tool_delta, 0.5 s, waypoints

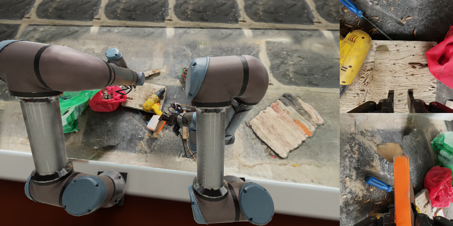R -62 881 294, -68 70 23, -60 -70 38, 27. L -279 905 563, 10 99 -2, -97 10 20, 24. Camera 1067, -1 93 36, 100 1 0

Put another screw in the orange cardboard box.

R500500500500500500473 L458538600502499491501
